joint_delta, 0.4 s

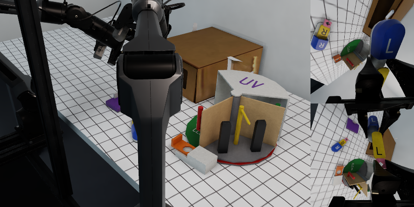R joints 56 98 -106 -10 61 -58, 294 67 296, 48 42 -77, 73 29 61, 20. L joints -24 62 -43 -14 22 -110, 300 170 233, 74 -35 -58, 67 32 67, 43. Camera -207 -587 626, 51 68 -53, 80 -60 0

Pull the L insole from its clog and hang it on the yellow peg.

R498493504503508495480 L500500500500500500489
